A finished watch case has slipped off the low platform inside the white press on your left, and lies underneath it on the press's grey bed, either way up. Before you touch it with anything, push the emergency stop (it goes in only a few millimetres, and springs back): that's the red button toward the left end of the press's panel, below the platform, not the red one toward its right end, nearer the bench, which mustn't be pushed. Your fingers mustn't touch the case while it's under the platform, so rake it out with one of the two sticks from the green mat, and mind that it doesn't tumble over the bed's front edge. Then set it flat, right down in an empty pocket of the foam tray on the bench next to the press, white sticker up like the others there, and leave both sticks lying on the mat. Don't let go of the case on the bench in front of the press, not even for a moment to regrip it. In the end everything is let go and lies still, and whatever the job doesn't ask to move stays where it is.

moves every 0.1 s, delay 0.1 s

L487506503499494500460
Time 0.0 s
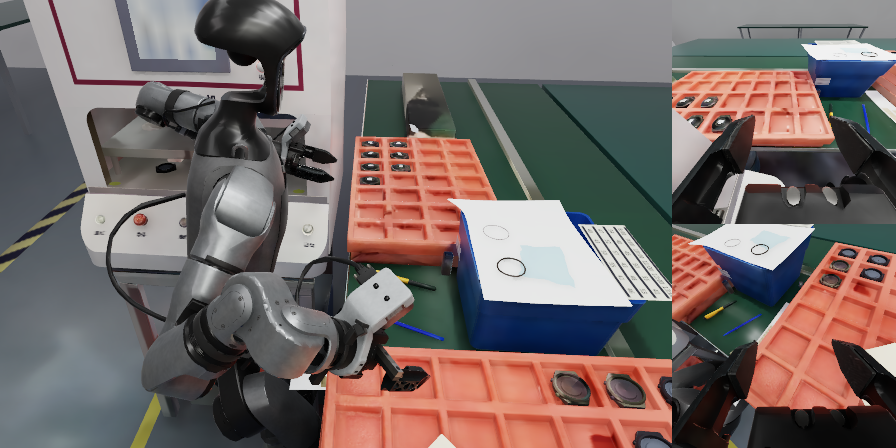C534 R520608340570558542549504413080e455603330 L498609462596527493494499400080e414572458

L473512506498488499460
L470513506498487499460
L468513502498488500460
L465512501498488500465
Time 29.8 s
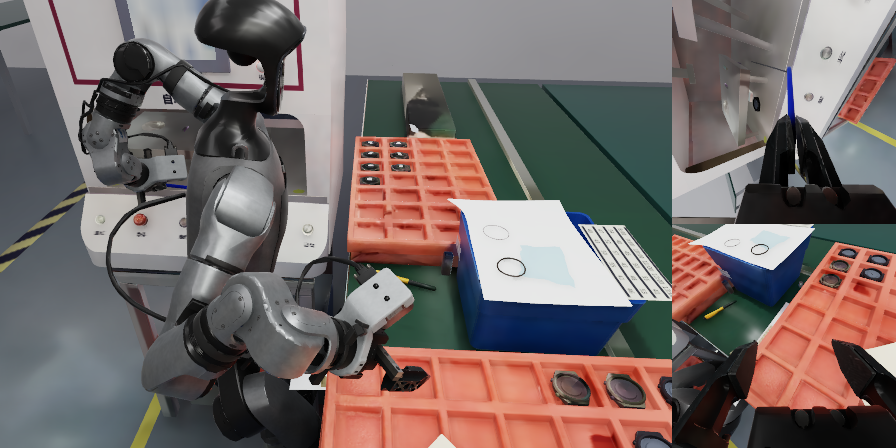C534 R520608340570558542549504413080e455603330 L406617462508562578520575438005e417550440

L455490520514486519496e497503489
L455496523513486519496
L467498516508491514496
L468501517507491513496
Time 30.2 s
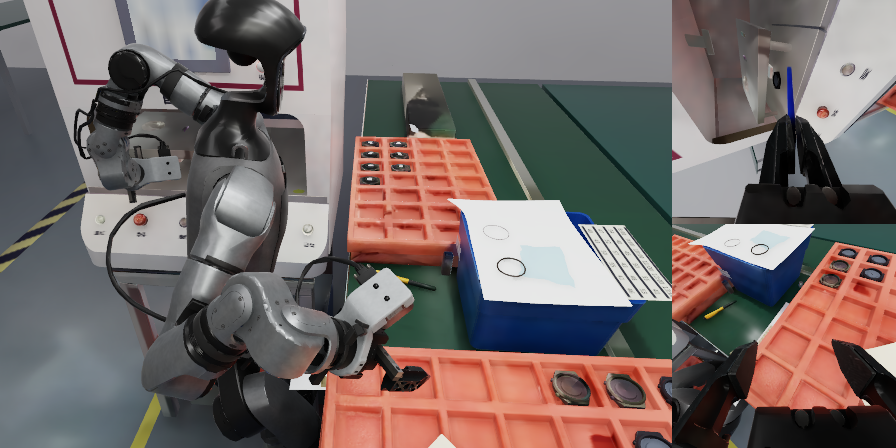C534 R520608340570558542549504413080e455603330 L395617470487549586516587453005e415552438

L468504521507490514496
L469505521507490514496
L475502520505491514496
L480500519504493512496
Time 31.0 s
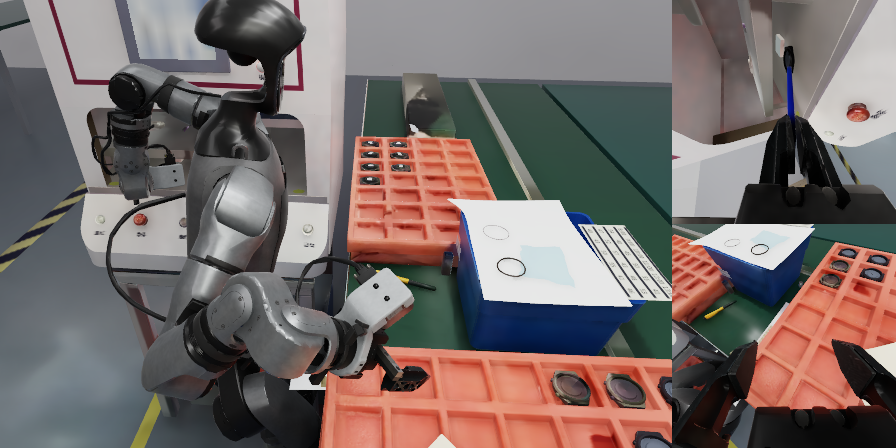C534 R520608340570558542549504413080e455603330 L386623483467535587507593465005e412561444

L492496510501497506496
L492496508501497506496
L492495508501497506496
L492495507501497505496
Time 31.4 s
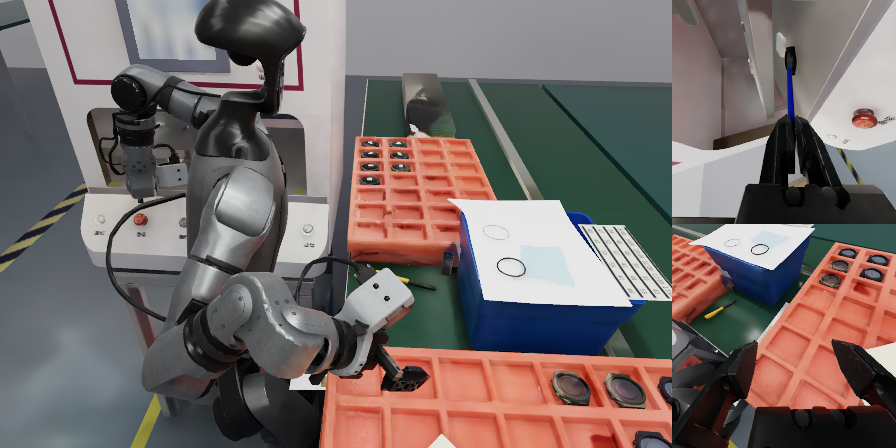C534 R520608340570558542549504413080e455603330 L386623486464534587506594466005e412562446

L492494507501497505496
L492494505501497505496
L492494503501498504496
L492494501501498504496
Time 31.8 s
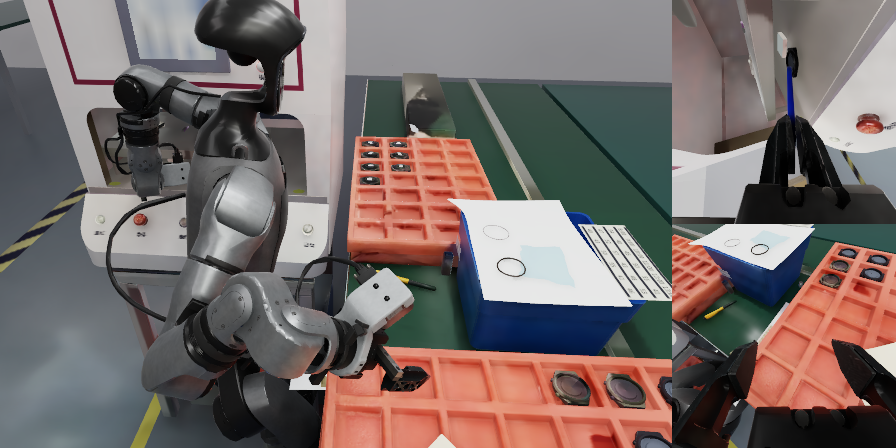C534 R520608340570558542549504413080e455603330 L387624488462533586505594466005e412562447

L491493500501499504496
L491493500500499504496
L491493500500499504496
L491493500500499504496
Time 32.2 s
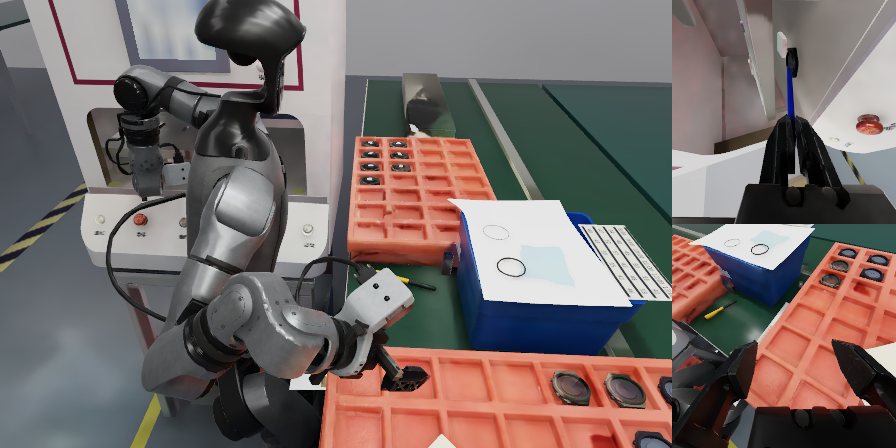C534 R520608340570558542549504413080e455603330 L387624489462533586505594466005e412562447

L492494500500499503496
L494496500
L497498500
L499499500
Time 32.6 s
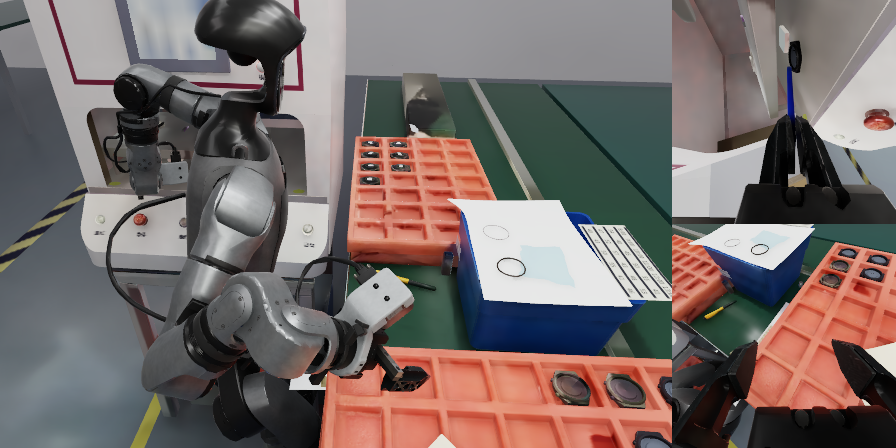C534 R520608340570558542549504413080e455603330 L385623489460532586502594466005e412562447

L499499499
hold
hold
hold
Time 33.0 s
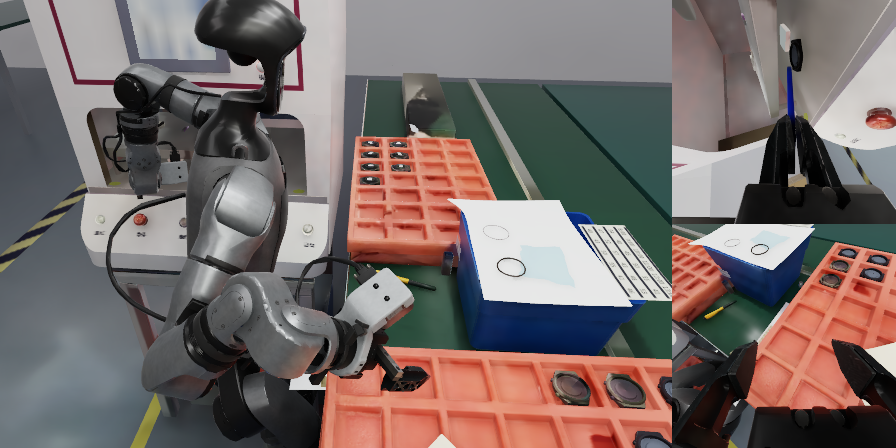C534 R520608340570558542549504413080e455603330 L385622489460532586502594466005e412561448

hold
L501501508
L503501517499500501496
L503501523498499501496
L503502524
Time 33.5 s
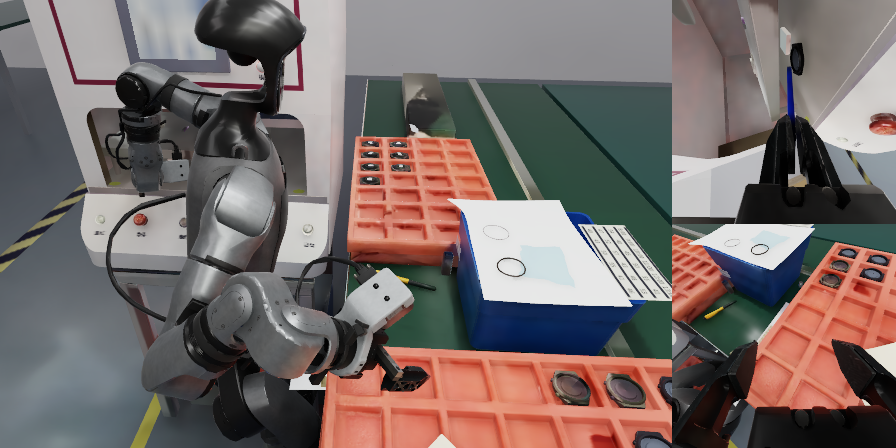C534 R520608340570558542549504413080e455603330 L385622492460533586502594465005e413561449

L502502523498499500496
L501502523498499501496
L502505521496500500496
L501506518495499500496
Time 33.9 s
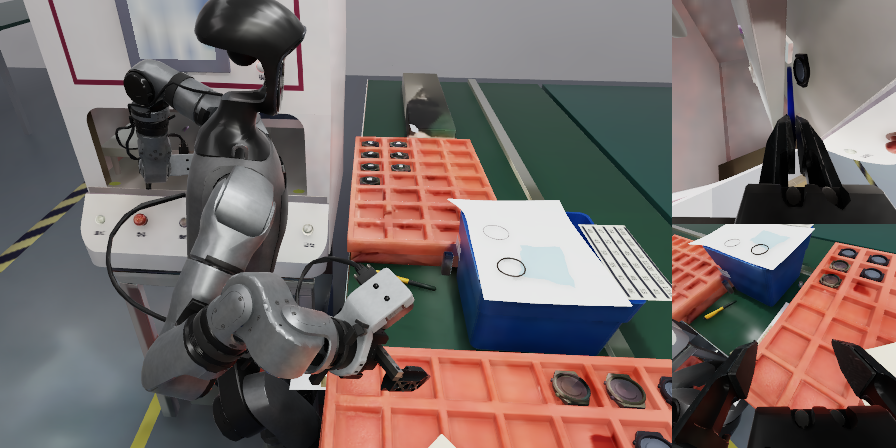C534 R520608340570558542549504413080e455603330 L386623500460536584501592461005e415561454

L501507517494499499496
L500506517494499499496
L500504511496500499496
L500502506
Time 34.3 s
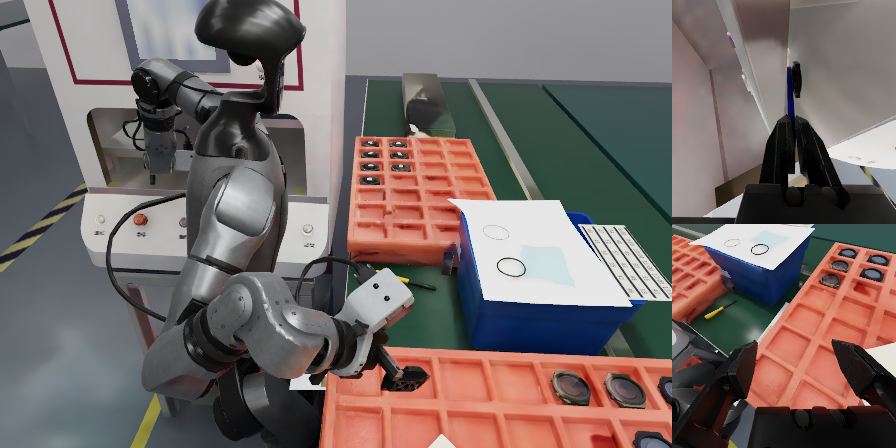C534 R520608340570558542549504413080e455603330 L387625506460542582501589455005e417561458

L500501497
L500501492
L501501488
L500501486
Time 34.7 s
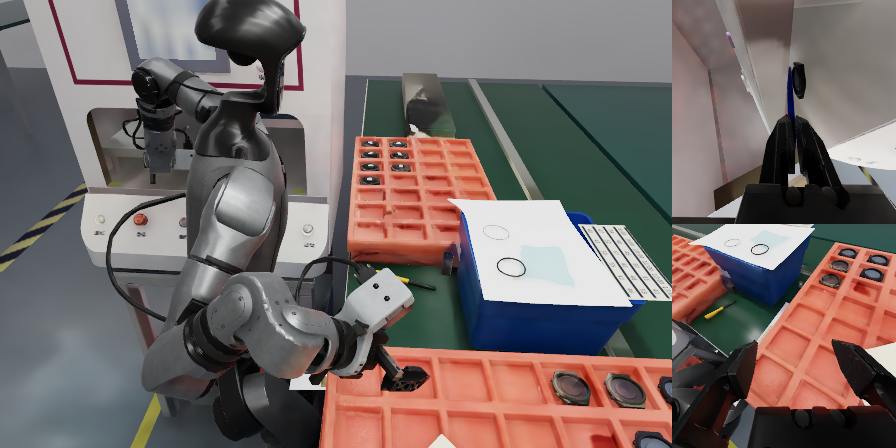C534 R520608340570558542549504413080e455603330 L386625505460542582501589455005e417561458

L500499486494499500496
L500497486491500500496
L501495486488500500496
L503495488488500498496
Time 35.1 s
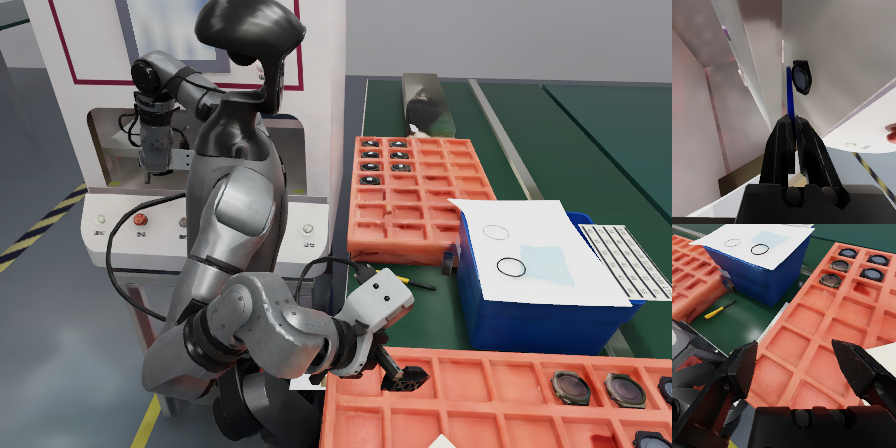C534 R520608340570558542549504413080e455603330 L385623500459547578500586449005e418557457

L504498490491500498496
L505502492496500498496
L504504492
L502504493
